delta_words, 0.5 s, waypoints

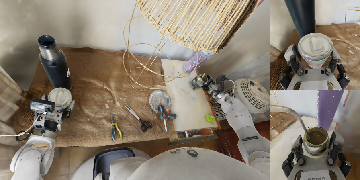R 662 622 491, -52 21 83, 85 1 53, 90. L -154 602 236, 10 9 99, 100 0 -10, 104. Camera 701, 26 85 46, 96 -29 0

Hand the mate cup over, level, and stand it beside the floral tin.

R right 1 up 7 tipright 1 close 41 L down 2 near 1 tipnear 1 open 22
